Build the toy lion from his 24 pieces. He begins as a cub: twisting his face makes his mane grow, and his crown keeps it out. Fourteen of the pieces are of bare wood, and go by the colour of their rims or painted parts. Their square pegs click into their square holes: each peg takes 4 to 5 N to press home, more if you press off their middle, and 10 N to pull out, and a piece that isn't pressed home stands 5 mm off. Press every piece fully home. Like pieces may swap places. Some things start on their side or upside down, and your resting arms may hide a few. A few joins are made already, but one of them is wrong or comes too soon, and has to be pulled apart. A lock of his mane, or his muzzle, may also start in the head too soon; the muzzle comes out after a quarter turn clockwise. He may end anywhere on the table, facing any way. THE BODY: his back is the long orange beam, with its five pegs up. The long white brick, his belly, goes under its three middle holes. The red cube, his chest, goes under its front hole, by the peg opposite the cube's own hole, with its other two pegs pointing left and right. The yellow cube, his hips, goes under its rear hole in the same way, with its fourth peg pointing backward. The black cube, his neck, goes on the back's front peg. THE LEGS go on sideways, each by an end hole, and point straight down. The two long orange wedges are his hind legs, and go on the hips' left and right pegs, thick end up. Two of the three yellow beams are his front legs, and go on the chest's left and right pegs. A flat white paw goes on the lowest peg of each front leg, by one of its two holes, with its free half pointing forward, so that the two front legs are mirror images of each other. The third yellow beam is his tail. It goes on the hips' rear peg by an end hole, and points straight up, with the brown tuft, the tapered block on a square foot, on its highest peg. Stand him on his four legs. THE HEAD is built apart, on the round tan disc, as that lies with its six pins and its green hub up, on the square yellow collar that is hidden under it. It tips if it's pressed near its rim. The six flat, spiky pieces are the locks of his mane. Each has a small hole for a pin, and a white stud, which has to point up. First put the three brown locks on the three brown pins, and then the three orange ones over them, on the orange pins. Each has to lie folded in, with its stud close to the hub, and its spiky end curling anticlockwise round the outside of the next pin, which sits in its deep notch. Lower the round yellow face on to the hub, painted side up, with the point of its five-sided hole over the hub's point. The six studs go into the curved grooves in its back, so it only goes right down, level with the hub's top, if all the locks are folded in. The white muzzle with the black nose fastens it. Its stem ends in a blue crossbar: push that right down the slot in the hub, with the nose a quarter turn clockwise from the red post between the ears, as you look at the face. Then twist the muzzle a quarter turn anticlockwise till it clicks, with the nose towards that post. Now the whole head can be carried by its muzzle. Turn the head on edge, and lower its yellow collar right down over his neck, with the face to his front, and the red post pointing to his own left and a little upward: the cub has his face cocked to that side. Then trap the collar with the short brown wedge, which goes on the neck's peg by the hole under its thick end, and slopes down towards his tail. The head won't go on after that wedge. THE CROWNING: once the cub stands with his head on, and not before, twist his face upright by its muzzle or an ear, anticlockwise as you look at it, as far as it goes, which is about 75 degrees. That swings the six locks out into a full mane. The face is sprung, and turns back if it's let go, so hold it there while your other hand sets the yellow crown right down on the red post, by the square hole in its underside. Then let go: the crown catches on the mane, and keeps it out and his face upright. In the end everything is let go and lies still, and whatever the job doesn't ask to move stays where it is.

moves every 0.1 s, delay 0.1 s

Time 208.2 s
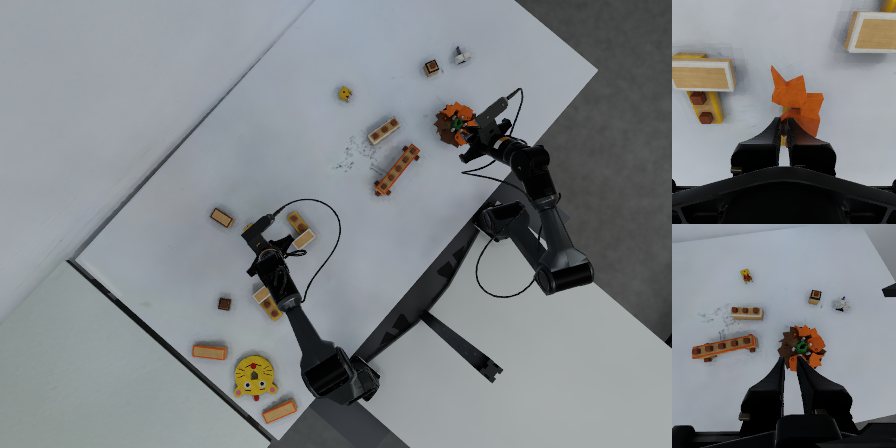C587 R577796323465584543578500563015 L451820248485596523424503435006

L542473525503517499494
L544477524502517499494
L545482523503518500494
L543485520503517500494
L543492519503517499494
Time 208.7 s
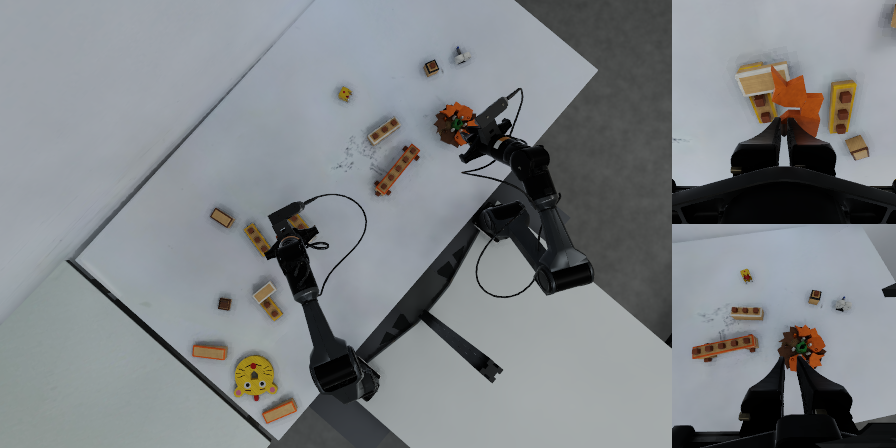C587 R577796323465584543578500563015 L466815258491596526411504454006

L544497519503517499494
L544501519503517499494
L546506518503517499494
L547510516502517499494
L547511515502517499494
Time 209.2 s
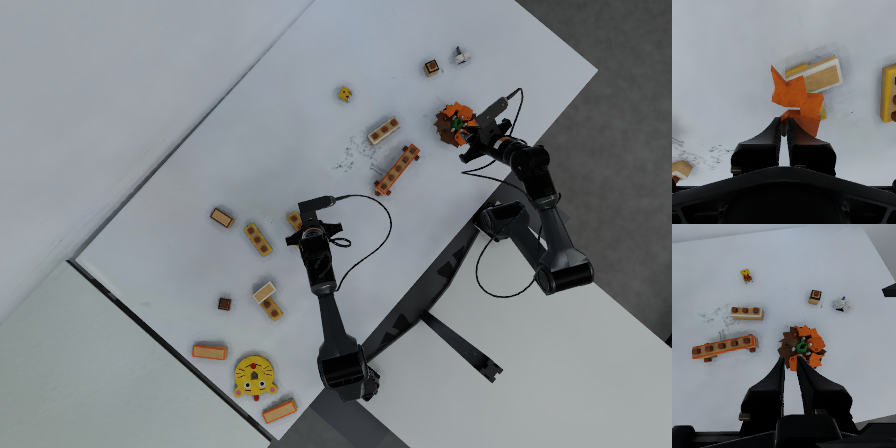C587 R577796323465584543578500563015 L481817264497596528403504474006

L548511513502517499494
L549511511503517499494
L549511510503516499494
L548511508503516499494
L545510507502515499494
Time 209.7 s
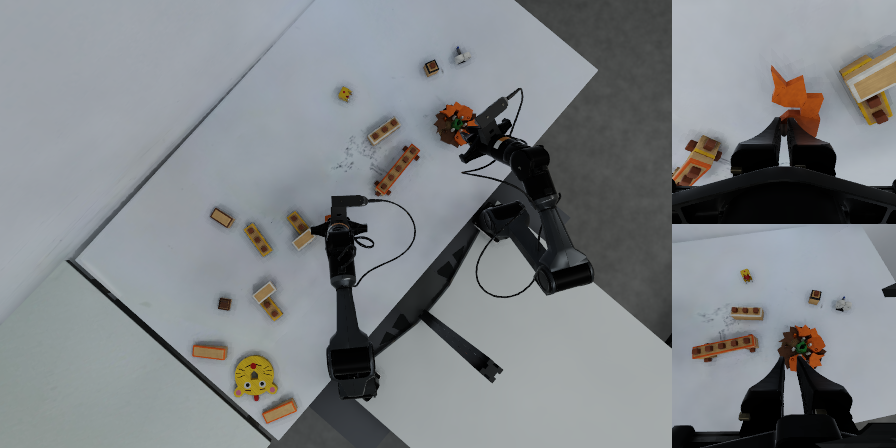C587 R577796323465584543578500563015 L500825269504596529400504499006

L540508505502514499494
L531505504502510499494
L525506504502508498494
L521506503502506498494
L520506503502505498494
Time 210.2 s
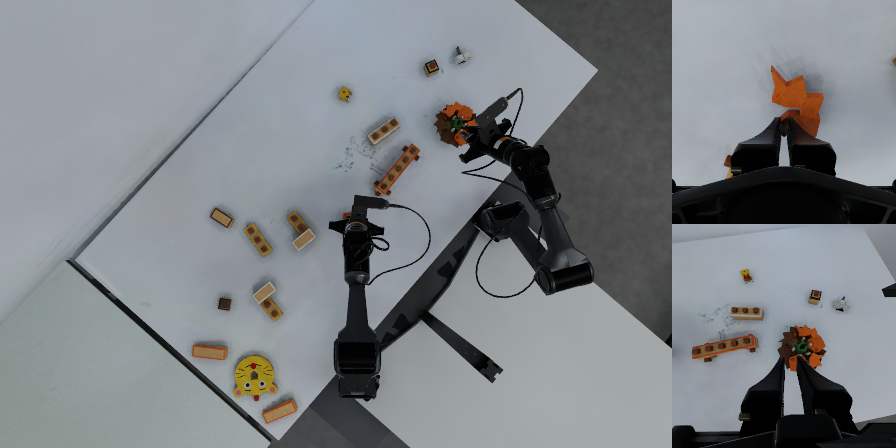C587 R577796323465584543578500563015 L509829270507596528401504511006

L518505503502505499494
L516503503502504499494
L513502503502503499494
L510503503502502499494
L509504503
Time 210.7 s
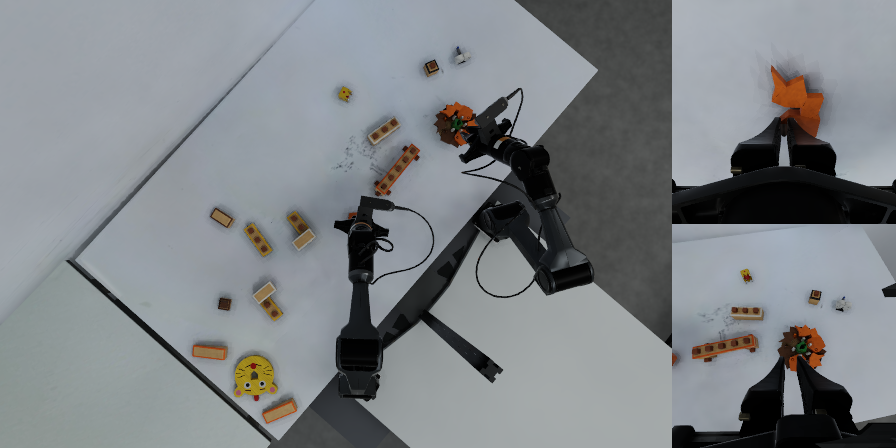C587 R577796323465584543578500563015 L512833270509595528401505515006

L509505503
L509502503
L508499503
L508499501
L508499501
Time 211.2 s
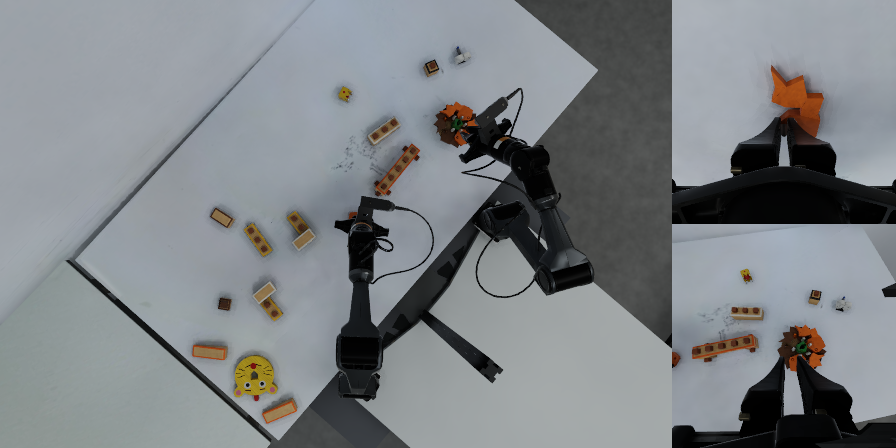C587 R577796323465583543578500563015 L513834271509595530401504515006

L508499501
L508499501
L508499501
L508499501
L507499501
L506499501
L503499501
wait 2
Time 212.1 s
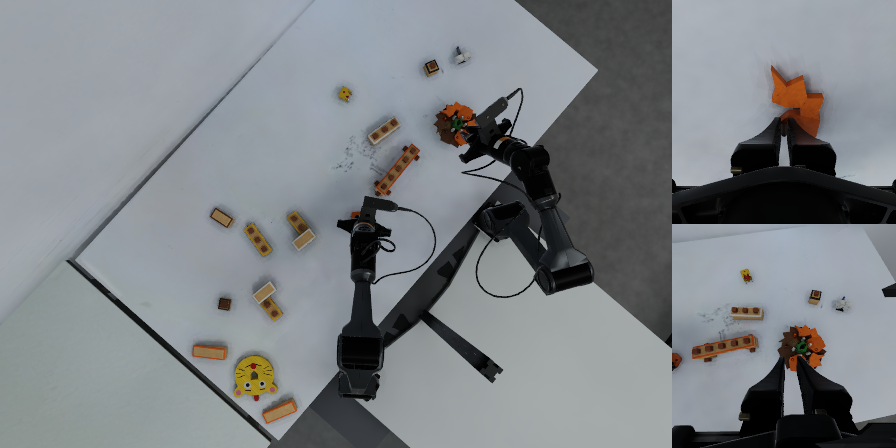C587 R577796323465583543578500563015 L515834271510595530402505517006

hold
L501499500500500499526
L500499500500500499526
L500499501500500500519
hold
L498499501
L497499501
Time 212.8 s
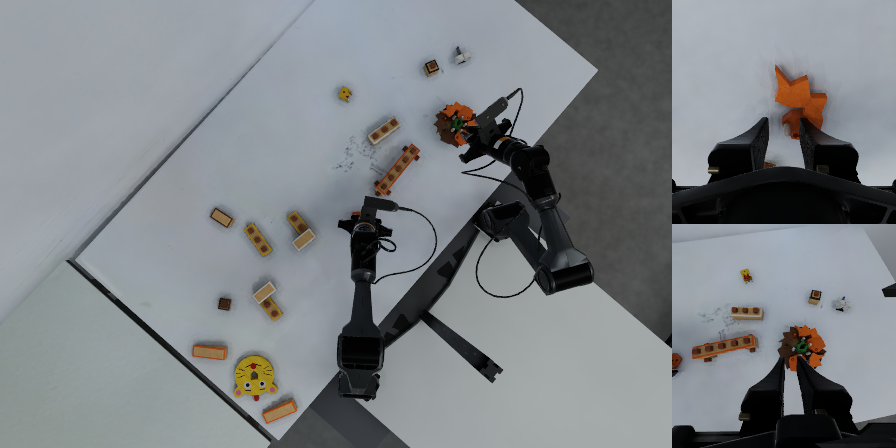C587 R577796323465583543578500563015 L515834271511595530402506517031

L498499500
L494487498
L490474495500499500500
R487501499494498501510 L479468491501496500500
R474502497489496501510 L468464490502493500500
R472501497489496501505 L468471492503492500500
R470504495487496499500 L465477488502491499500
R467506493486495497500 L463481484502490499500
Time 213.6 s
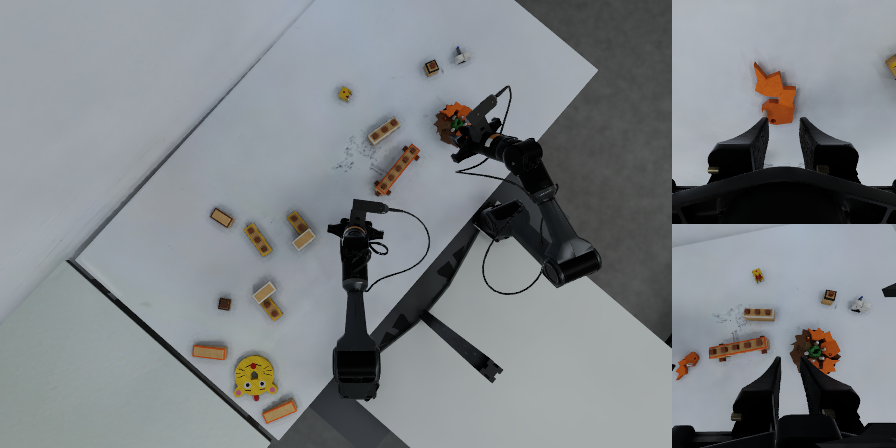C587 R569796322461586534575508566024 L507825268509594532401506510031

R464506491486495497500 L462482482501490499500
R463507489487496495500 L461482480502490499500
R462508486487496494500 L461482479502490499500
R462508484488496493500 L462482478502489500500
R463510482489497493500 L463482476502489500500
